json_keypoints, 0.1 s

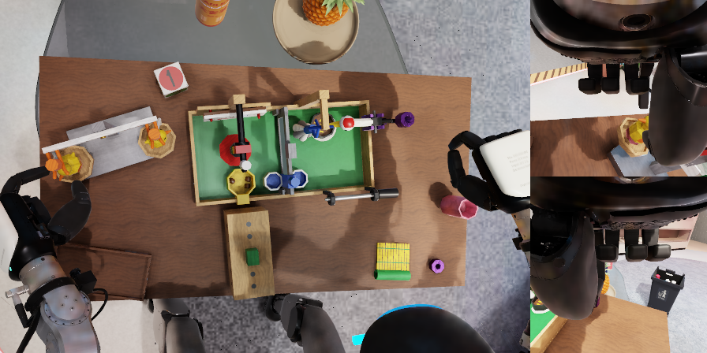R 335 -261 306, 39 12 -91, -88 -24 -41, 0, tips -29 -90 197, -27 -105 208, -11 -72 124, 12 -75 124, 33 -86 130. L 274 372 267, 64 -27 -72, 38 92 -1, 38, tips 3 76 200, 4 131 208, 10 76 122, 32 81 120, 54 87 122. Camera 314 189 1016, -4 -18 -98, 3 -98 18
{"right": {"points": [288.1, -275.3, 415.7, 344.1, -258.8, 310.4, 326.5, -263.6, 302.2], "thumb": [-29.1, -90.4, 196.8], "index": [-26.6, -105.0, 208.4], "middle": [-11.0, -71.5, 124.2], "ring": [12.1, -75.4, 124.0], "little": [32.5, -85.6, 130.3]}, "left": {"points": [197.4, 404.1, 353.7, 284.7, 398.7, 266.6, 262.5, 345.1, 267.0], "thumb": [3.5, 75.8, 200.4], "index": [4.4, 131.0, 208.4], "middle": [9.9, 76.1, 121.9], "ring": [32.2, 80.5, 120.1], "little": [53.6, 86.6, 121.6]}}

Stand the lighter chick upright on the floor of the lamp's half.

{"right": {"points": [287.9, -275.5, 415.5, 343.9, -258.9, 310.2, 326.3, -263.7, 302.0], "thumb": [-29.2, -89.6, 197.3], "index": [-26.6, -104.7, 208.2], "middle": [-11.0, -71.6, 124.1], "ring": [12.1, -75.5, 123.8]}, "left": {"points": [198.4, 407.3, 355.4, 287.6, 406.3, 268.7, 262.9, 345.5, 268.9], "thumb": [3.5, 76.0, 200.3], "index": [4.4, 130.8, 208.3], "middle": [9.9, 76.1, 121.8]}}
